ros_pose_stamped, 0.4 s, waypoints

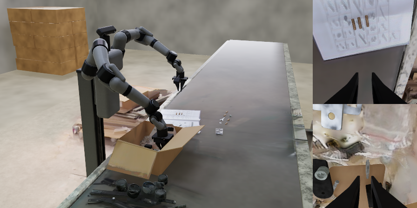R 448 -264 38, 9 0 -100, 99 -9 9, 15. L 350 392 176, 0 0 -100, -100 -2 0, 18. Camera 903 -1660 839, -32 89 -34, 94 34 0
right_pose: {position: {x: 0.4483, y: -0.2644, z: 0.0375}, orientation: {x: 0.737, y: 0.674, z: 0.034, w: 0.033}}
right_gripper: {position: 0.0150}
left_pose: {position: {x: 0.3499, y: 0.3920, z: 0.1755}, orientation: {x: 0.713, y: -0.701, z: -0.001, w: 0.001}}
left_gripper: {position: 0.0180}

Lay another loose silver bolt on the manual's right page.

right_pose: {position: {x: 0.4530, y: -0.2607, z: 0.0294}, orientation: {x: 0.735, y: 0.672, z: 0.085, w: 0.040}}
right_gripper: {position: 0.0151}
left_pose: {position: {x: 0.3502, y: 0.3920, z: 0.1756}, orientation: {x: 0.714, y: -0.700, z: -0.001, w: 0.000}}
left_gripper: {position: 0.0193}
